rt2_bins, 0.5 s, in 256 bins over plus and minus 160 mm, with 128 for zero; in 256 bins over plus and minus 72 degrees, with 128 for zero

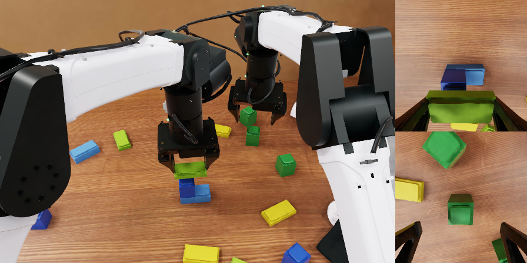R 500 -190 74, 12 -3 -99, -26 -97 0, 72. L 354 -32 90, 4 -1 -100, 2 -100 1, 61. Camera -56 -36 543, 75 -3 -66, -6 -100 -3

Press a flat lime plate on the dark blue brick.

0 128 128 127 128 128 128 57 129 128 128 128 128 128 118
